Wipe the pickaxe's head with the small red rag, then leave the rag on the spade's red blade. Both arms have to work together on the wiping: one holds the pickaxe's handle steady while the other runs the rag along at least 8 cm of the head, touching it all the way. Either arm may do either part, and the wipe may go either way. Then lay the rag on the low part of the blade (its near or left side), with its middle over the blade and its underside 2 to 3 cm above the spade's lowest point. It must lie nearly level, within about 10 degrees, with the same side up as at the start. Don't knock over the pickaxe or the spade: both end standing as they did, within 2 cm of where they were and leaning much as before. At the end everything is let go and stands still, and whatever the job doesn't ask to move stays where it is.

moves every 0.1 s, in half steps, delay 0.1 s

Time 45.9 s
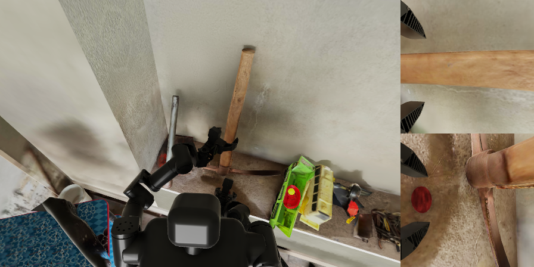C557 R545842378519579559595502468072e579791274 L546758427561529574578495438095e439767345

R502508502 L507504514500500500500
R500508502 L509504512
R500508502 L512504511
R500506502e510498510 L512504509498500498500e499484512
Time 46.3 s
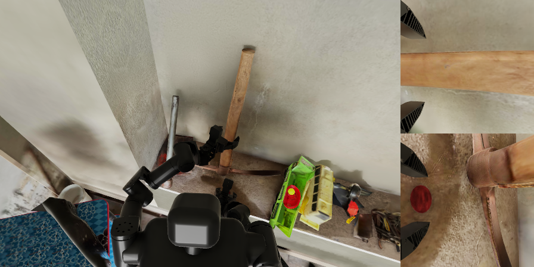C557 R545843379519578559595502468072e580791274 L547759429561529574578494438095e439764348

Re510498510 L508502504e496486510
hold
hold
hold
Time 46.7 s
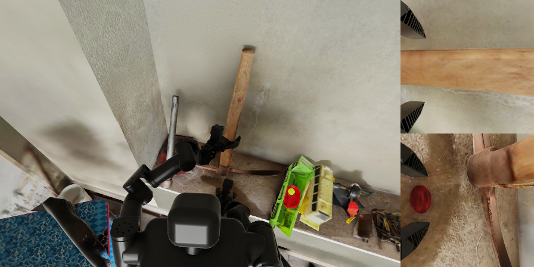C557 R545844379519578559595502468072e581791275 L549760430561529574578493438095e439763349

hold
R500500500498500500461 L500500500500500500460
R500500500498500500461 L500500500500500500460
R500500502500500500468 L500500500500500500460
R500500502500500500486 L500500500500500500460
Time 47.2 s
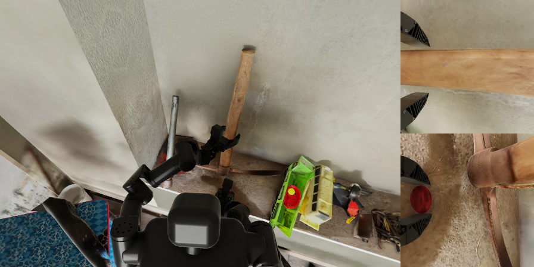C557 R545844379519579559595501468044e581791275 L549760430561529574578493438066e439763349

R502502500500500500491 L500500500500500500460
R502502500500500500491 L500500500500500500460
R500502500500500500491 L502498500500500500460
L502498500500500500460
